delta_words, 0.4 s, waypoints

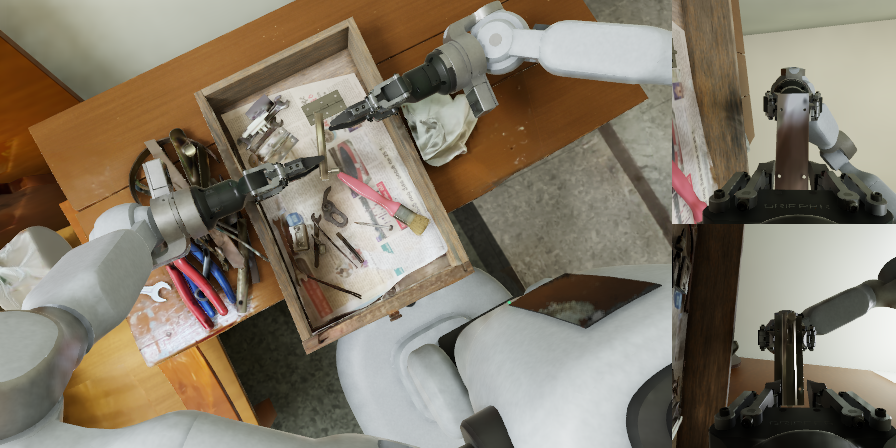R 2 737 280, -88 -4 -47, 9 -99 -7, 24. L -30 743 223, 91 5 40, 9 -99 -8, 32. Camera 906, 0 99 17, 100 0 0

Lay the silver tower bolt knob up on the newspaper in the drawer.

R right 1 down 2 near 1 tipaway 1 close 1 L up 1 away 1 tipaway 0 close 17
